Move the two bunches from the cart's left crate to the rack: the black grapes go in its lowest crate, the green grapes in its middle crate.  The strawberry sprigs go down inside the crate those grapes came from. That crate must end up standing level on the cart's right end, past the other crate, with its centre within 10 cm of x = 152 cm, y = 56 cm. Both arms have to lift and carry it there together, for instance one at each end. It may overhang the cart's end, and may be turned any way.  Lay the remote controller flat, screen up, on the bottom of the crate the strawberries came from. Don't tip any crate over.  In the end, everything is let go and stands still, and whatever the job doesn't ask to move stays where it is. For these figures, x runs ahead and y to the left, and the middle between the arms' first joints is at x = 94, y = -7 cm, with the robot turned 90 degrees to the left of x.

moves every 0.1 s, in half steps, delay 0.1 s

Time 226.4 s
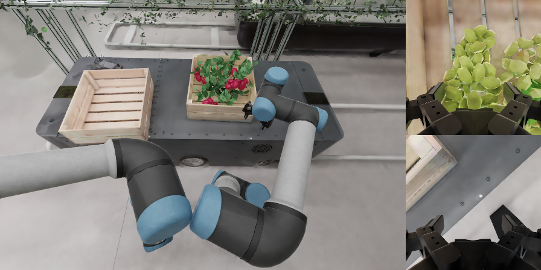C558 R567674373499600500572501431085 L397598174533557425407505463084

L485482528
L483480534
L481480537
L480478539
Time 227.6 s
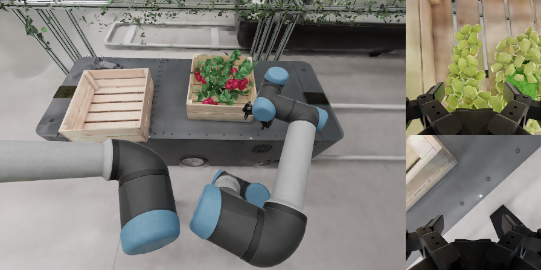C558 R567674373499600500572501431085 L391591186533557425407505462084

L482486536
L481488537
L478490538
L477490540
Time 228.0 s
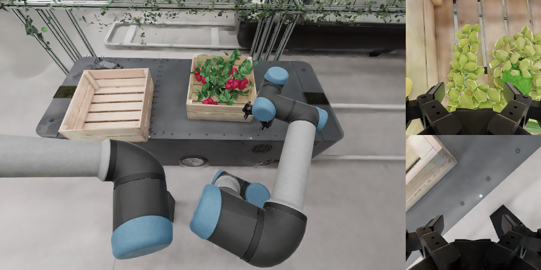C558 R567674373499600500572501431085 L389589190533557425407505463084

L477490540
L480490539
L481492537
L483494534
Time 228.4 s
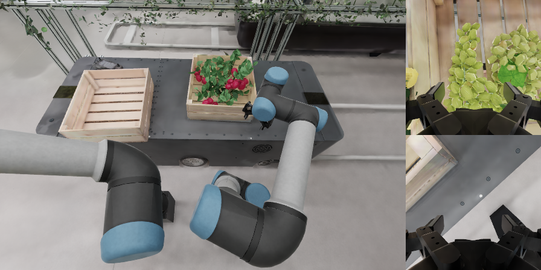C558 R567674373499600500572501431085 L386588195533557425407505463084

L483494532
L485496528
L486496527
L485498524
